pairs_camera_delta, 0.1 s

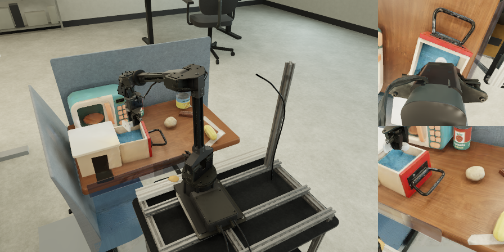R -188 -16 932, -1 81 59, 65 45 -61, 18. Camera 652, 0 -82 -57

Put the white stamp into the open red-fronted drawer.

position x=-6 y=+35 z=+21 rotation rx=-0.8 ry=+1.7 rz=+0.4 grip=-13
